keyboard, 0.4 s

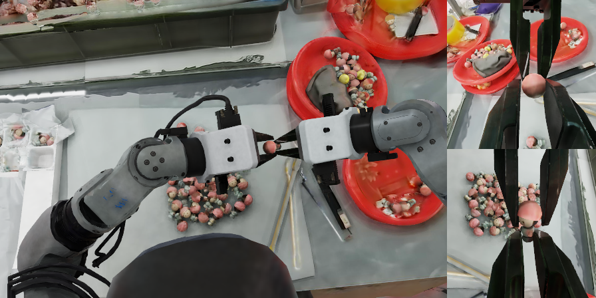R 83 510 163, -77 63 5, -15 -26 95, 8. L 61 502 158, 88 41 24, 15 25 -96, 17. Camera 675, 0 95 30, 100 0 0

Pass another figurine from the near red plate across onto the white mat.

R> z14 L> d1 s2 x17
